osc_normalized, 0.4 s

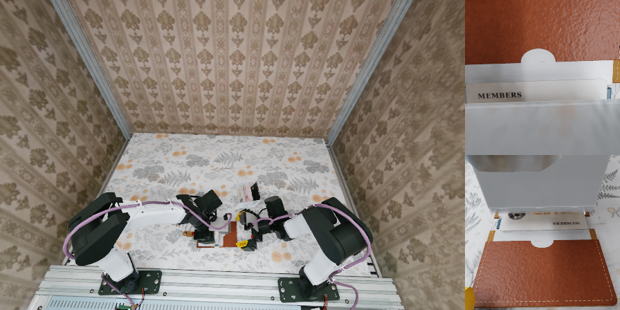R 184 -65 22, -4 90 -43, 100 4 0, 92. L 174 43 18, 0 -28 -96, -100 -3 1, 41. Camera -116 -40 837, 65 1 -76, 3 -100 1

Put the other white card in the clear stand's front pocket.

[-0.003, 0.068, -0.010, 0.000, 0.000, 0.000, -1.00, -0.010, 0.026, 0.010, -0.368, -0.011, 0.000, 0.12]
